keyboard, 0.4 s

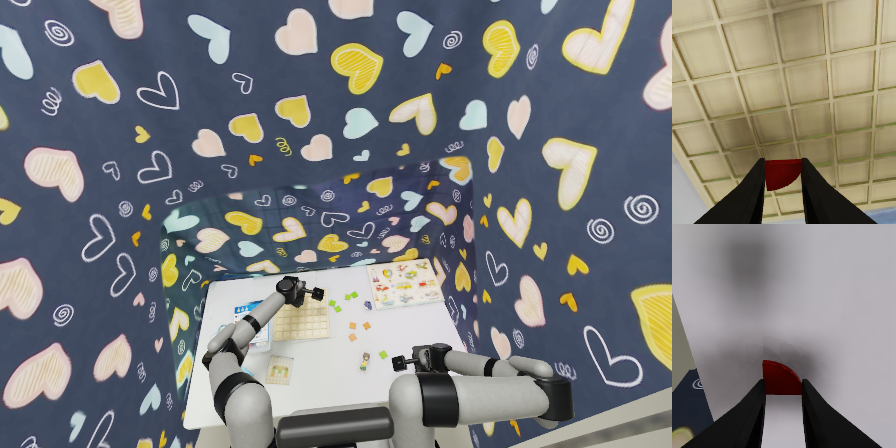R 277 1127 344, 0 100 0, -9 0 100, 23. L -170 1123 599, -1 100 0, -13 0 -99, 23. Camera 1164, -1 74 68, 100 1 0

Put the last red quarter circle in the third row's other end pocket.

R> x4 L> a20 f4 w3 q5 x4
